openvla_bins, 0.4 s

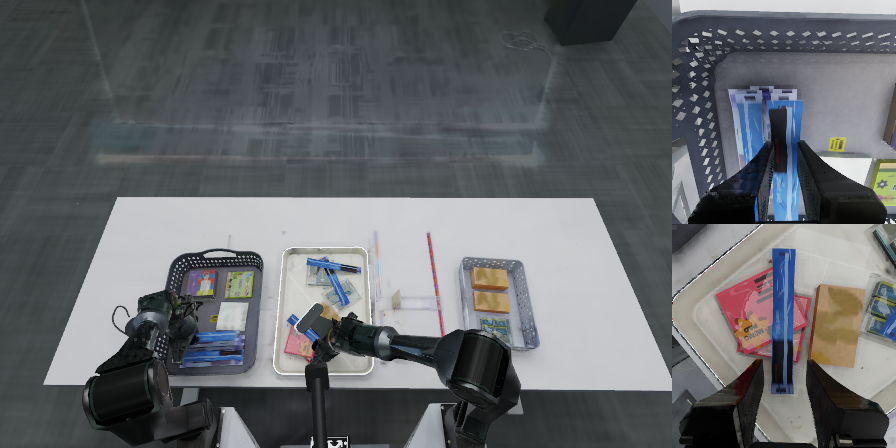R -24 296 954, -23 33 91, 63 -67 40, 37. L -366 286 963, -1 53 85, -6 -85 53, 19. Camera 1031, -1 -54 -84

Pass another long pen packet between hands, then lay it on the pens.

129 133 139 130 129 127 100 127 134 138 128 128 128 15
